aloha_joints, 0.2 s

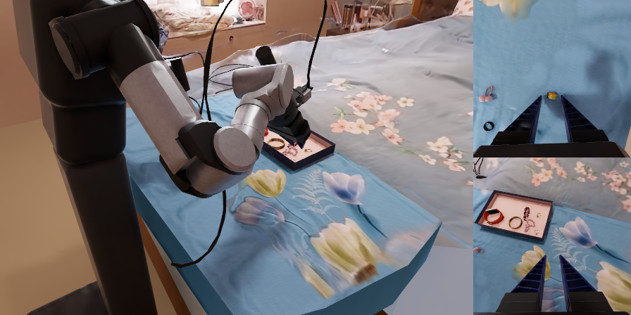R joints -18 -50 15 -122 -38 73 -65, 433 -240 151, 60 16 -78, 26 -96 0, 29. L joints -26 37 -50 -116 40 77 106, 247 50 18, 6 -34 -94, -98 -18 0, 42. Camera -190 -859 695, 47 68 -56, 83 -56 0
[-0.458, 0.654, -0.873, -2.025, 0.690, 1.336, 1.850, 0.41, -0.318, -0.876, 0.265, -2.130, -0.661, 1.278, -1.130, 0.28]

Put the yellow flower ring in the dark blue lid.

[-0.454, 0.651, -0.879, -2.007, 0.686, 1.322, 1.859, 0.37, -0.318, -0.876, 0.265, -2.130, -0.661, 1.278, -1.130, 0.28]
